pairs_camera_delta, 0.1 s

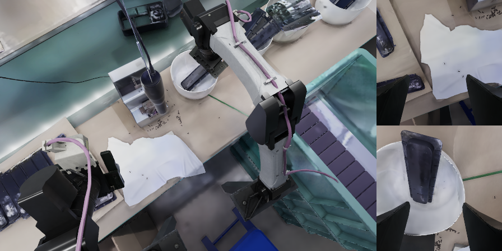R 69 -200 696, 26 -5 97, 69 71 -14, 71. L -227 117 535, -17 -45 88, 97 -25 6, 76. Camera 759, 0 -27 -96

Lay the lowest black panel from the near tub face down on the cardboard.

R: position x=-3 y=-33 z=+17 rotation rx=-0.3 ry=-0.4 rz=+10.8 grip=-1 | L: position x=+31 y=-10 z=+9 rotation rx=+0.4 ry=+1.5 rz=+6.7 grip=+2
